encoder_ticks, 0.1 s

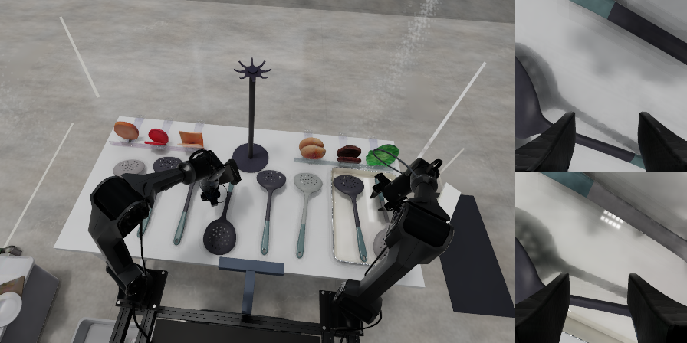R joints -24 106 -73 11 62 29, 329 -417 84, 6 16 -98, -86 -49 -13, 41. L joints -35 102 -66 16 56 22, 302 152 83, 15 18 -97, -89 -40 -21, 45. Camera -133 -40 913, 54 4 -84, 11 -99 3
1774,3255,1214,2175,2759,2379,41,1650,3211,1303,2233,2688,2293,45

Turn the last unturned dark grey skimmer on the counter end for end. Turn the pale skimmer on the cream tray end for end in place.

1797,3277,1164,2079,2763,2106,42,1659,3242,1243,2132,2700,2003,46
